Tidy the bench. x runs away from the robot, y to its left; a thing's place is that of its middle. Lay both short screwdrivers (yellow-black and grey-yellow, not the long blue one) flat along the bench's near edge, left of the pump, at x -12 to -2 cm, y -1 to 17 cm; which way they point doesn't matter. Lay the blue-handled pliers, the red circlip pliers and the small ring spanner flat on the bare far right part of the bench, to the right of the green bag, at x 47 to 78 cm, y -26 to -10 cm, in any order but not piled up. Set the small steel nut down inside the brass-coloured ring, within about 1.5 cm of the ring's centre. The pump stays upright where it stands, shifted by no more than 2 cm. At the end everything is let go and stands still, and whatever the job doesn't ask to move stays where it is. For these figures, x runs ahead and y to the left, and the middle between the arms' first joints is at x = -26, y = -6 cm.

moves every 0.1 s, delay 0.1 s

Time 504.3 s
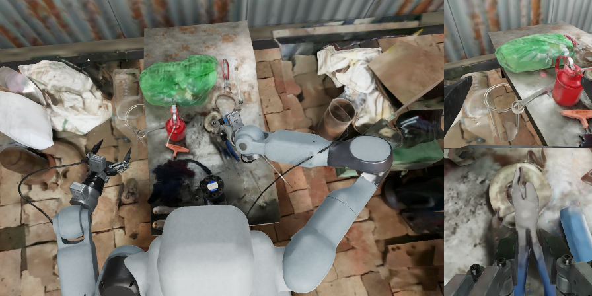C570 R507809388477583550590498544022e602709318 L409759351527526593595509470101e403773200

R514491541502507501490
R515492541502507500490
R514493541501508500490
R513492540501508501490
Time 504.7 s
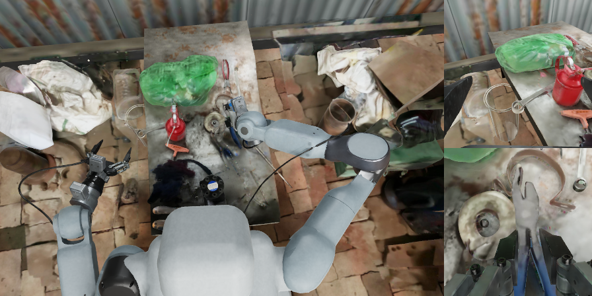C570 R512809400481583552593498537022e600709319 L409759351527526593595509470101e403773200

R514492541502509501490
R515494540502509500490
R515494540501508500490
R515494541501508500490
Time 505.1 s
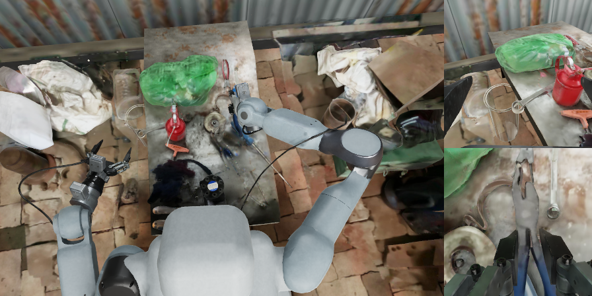C570 R518808413487583554596498526022e596709322 L409759351527526593595509470101e403773200

R516494541501508501490
R514495540501508501490
R516495540501508500490
R515495540501508500490
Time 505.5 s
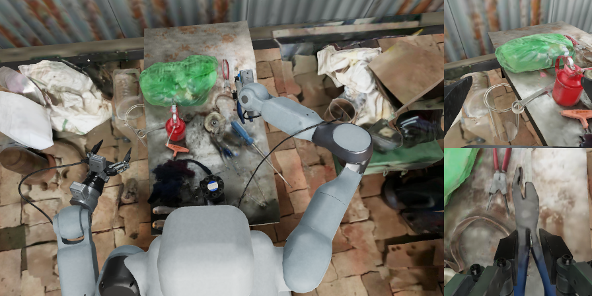C570 R523808427493583555599498517022e590710326 L409759351527526593595509470101e403773200

R515498540501508500490
R516500540501507501490
R516505537501507501490
R518508536501507500490e475505510
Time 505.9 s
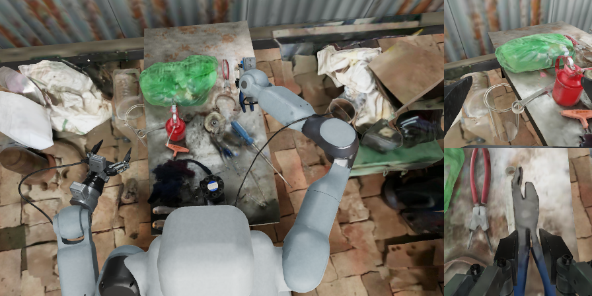C570 R529810442498583555600498507022e582713330 L409759351527526593595509470101e403773200

R511504523501504500490e482499507
R510506518501503499490
R510509518502503500490
R508512517501503500490
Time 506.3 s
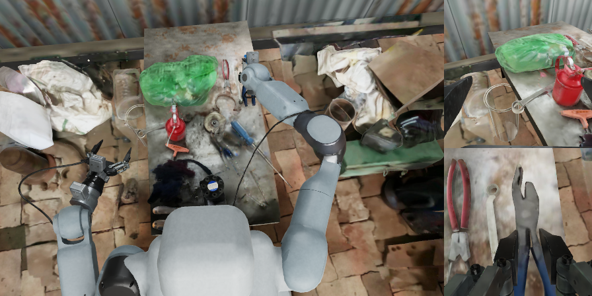C570 R532814449500583556600498503022e575714333 L409759351527526593595509470101e403773200

R508507512
R505504510
R504505508
R503507506
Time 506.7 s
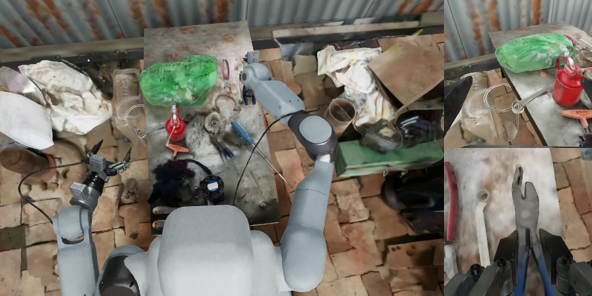C570 R534819452501583556600498501022e571718334 L409759351527526593595509470101e403773200

R503505505
R503502506e494497502
R503502506e494496502
R503501506
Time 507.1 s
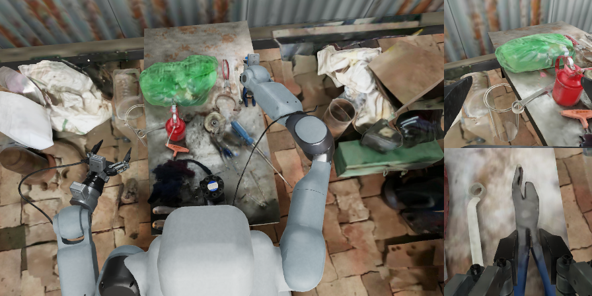C570 R534823452501583555600498501022e569719334 L409759351527526593595509470101e403773200

R503500506
R502500505
R501499503
R501499502
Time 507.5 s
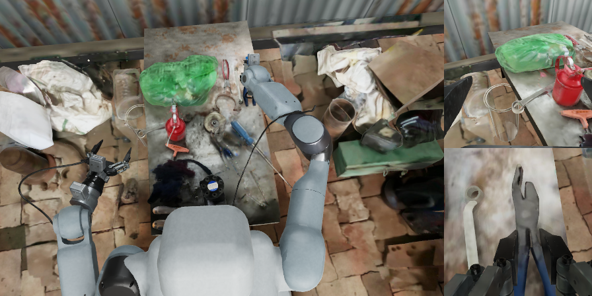C570 R535824453501583556600498501022e568719335 L409759351527526593595509470101e403773200

R501499502
R501499502
R501499502
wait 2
R501499501501500500526
R501499500501500500526
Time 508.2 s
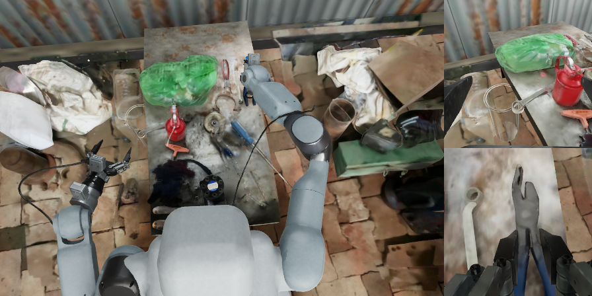C570 R535823454501583556600498501023e568720335 L409759351527526593595509470101e403773200

R500499499500500500522
R500499500500500500507
R501492499
R502485498
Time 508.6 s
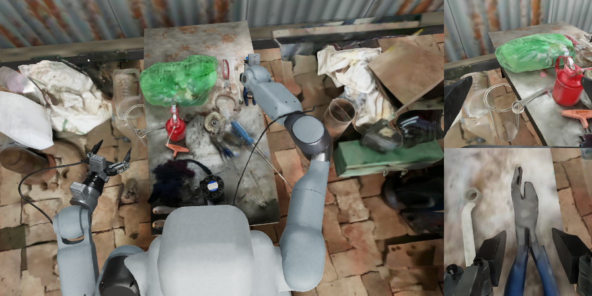C570 R535823454502582557600498501047e570718334 L409759351527526593595509470101e403773200

R507468495503500500500
R510455492505500500500
R514450487509500501500
R514451482512499501500
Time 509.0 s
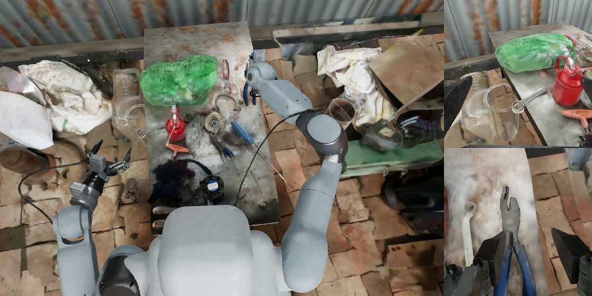C570 R541809453503579561600497499047e579711331 L409759351527526593595509470101e403773200

R513463479510498500500
R508470482507498500500
R502485489503498501500
R500495496
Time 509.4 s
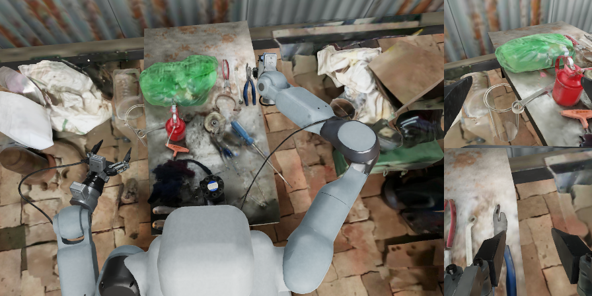C570 R547794447502571571600497499047e593704324 L409759351527526593595509470101e403773200

R498500498
hold
hold
hold
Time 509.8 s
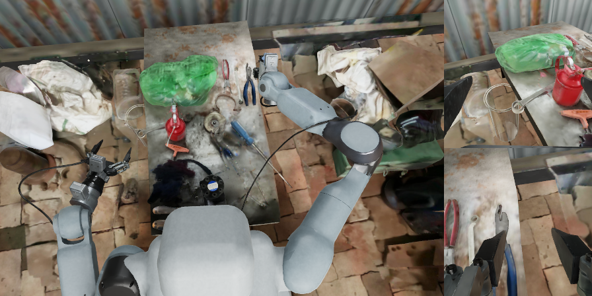C570 R546794447501570571600498500047e595703323 L409759351527526593595509470101e403773200

hold
hold
hold
hold
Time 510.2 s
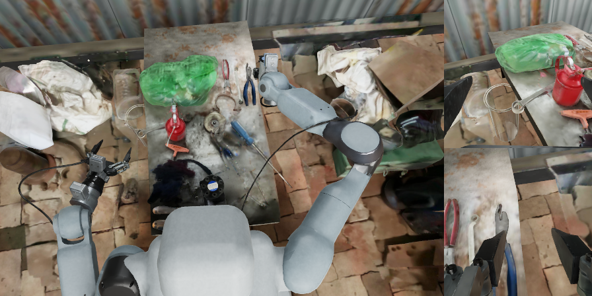C570 R546794447501570571600498500047e595703323 L409759351527526593595509470101e403773200

hold
hold
hold
hold
